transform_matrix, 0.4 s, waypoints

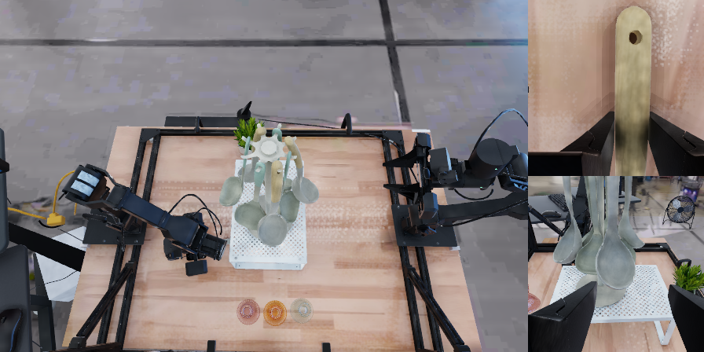R 20 -263 382, 10 96 -25, 99 -11 1, 49. L -68 233 17, 7 6 -100, 98 17 8, 21. Camera -283 4 1034, 42 2 -91, 1 -100 -1
right matrix: 0.021 0.994 0.105 0.020 0.246 -0.107 0.963 -0.263 0.969 0.005 -0.247 0.382; gripper: 0.049
left matrix: -0.178 0.981 0.071 -0.068 0.983 0.174 0.062 0.233 0.048 0.081 -0.996 0.017; gripper: 0.021

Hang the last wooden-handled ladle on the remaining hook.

right matrix: 0.023 0.994 0.103 0.020 0.247 -0.105 0.963 -0.263 0.969 0.003 -0.248 0.382; gripper: 0.050
left matrix: -0.380 0.925 0.013 -0.087 0.922 0.378 0.080 0.241 0.069 0.043 -0.997 0.040; gripper: 0.004
